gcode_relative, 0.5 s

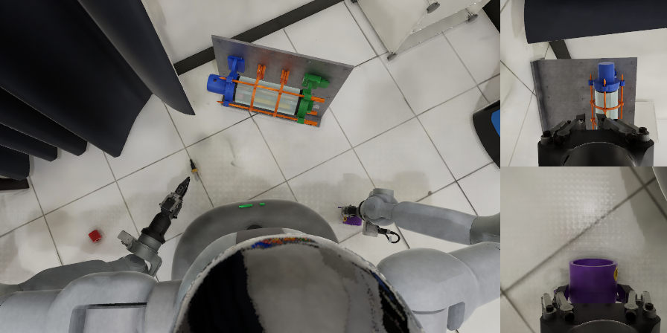R 149 -368 37, -1 -3 -100, 21 98 -3, 68. L 266 195 321, 84 -49 -22, 21 -9 97, 14. Camera 123 19 1268, 18 -1 -98, -6 -100 0

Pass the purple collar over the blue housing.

T1 G91 G1 X35.3 Y66.4 Z17.1 A-2.1 B1.0 C1.6 S27.9
T2 G91 G1 X0.0 Y0.0 Z0.0 A0.0 B0.0 C0.0 S14.6
